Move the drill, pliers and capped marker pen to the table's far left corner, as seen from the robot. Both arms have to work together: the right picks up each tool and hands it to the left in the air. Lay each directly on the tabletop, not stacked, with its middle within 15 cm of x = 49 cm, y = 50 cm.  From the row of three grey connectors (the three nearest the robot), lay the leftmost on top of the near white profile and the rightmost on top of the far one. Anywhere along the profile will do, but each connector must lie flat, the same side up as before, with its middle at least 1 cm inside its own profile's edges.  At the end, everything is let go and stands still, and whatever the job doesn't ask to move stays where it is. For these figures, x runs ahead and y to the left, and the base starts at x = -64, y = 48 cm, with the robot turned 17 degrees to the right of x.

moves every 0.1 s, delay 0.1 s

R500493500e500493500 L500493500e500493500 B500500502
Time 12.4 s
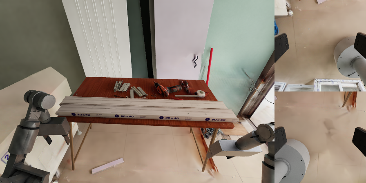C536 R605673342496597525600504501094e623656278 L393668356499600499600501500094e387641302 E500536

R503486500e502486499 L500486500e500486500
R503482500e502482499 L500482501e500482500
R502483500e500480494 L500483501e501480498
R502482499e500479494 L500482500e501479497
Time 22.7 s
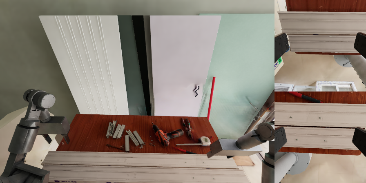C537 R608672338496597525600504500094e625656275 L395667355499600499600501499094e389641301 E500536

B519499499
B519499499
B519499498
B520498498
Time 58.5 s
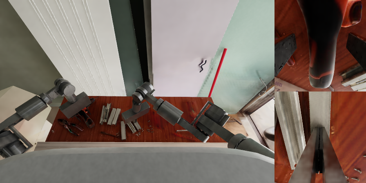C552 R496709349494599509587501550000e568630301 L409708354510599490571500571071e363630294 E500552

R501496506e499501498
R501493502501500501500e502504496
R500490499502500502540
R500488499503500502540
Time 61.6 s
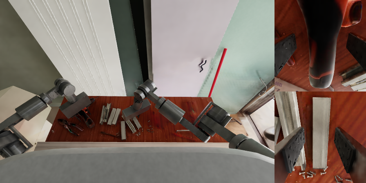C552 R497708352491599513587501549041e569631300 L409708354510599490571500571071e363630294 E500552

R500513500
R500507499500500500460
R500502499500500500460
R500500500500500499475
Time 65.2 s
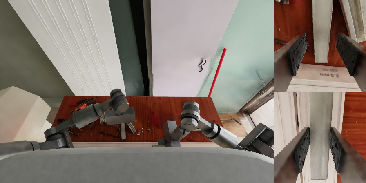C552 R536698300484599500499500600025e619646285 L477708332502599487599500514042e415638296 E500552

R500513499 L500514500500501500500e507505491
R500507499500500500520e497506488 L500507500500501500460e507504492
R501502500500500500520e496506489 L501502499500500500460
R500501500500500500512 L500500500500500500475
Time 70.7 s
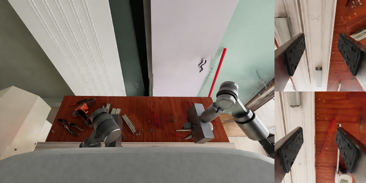C552 R567679315484599500499500600045e640638286 L481681302515599501499499600046e437652253 E500552

hold
hold
hold
hold
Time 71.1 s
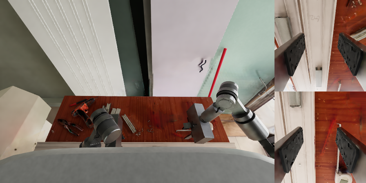C552 R567679315484599500499500600045e640638286 L481681302515599501499499600046e437652253 E500552

done
